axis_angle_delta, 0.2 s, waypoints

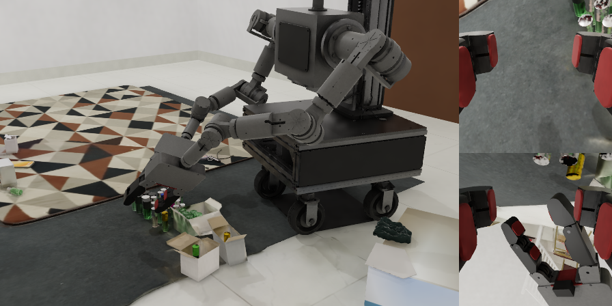R 599 -90 138, 58 69 -43, -81 55 -21, 106. L 662 -9 142, 39 -60 -70, -89 -4 -46, 106. Camera 941 1679 947, -32 -88 -34, -94 34 0

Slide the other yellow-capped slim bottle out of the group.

right position: -0.5 -0.6 0.2; rotation: -0.37 0.65 -0.66 2.9
left position: -0.4 -0.8 0.5; rotation: 0.43 -0.60 -0.67 8.5; gripper: 10.6
